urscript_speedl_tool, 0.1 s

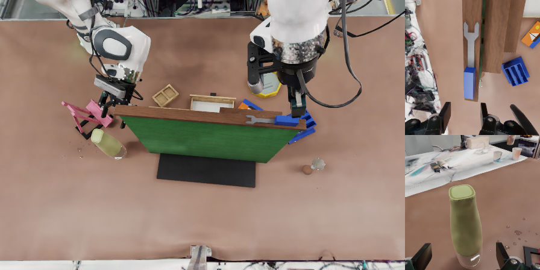R -359 849 355, -40 57 -71, -87 1 49, 85. L 217 527 262, 28 94 -20, 8 18 98, 42. Camera 1042, -1 94 34, 100 2 0

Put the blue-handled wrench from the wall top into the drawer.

speedl(in_tool([0.000, 0.000, 0.000, 0.00, 0.00, 0.00]), a=5) # right
rq_move(1) # right
speedl(in_tool([-0.006, -0.001, 0.088, 0.00, 0.00, 0.00]), a=5) # left
rq_move(130) # left
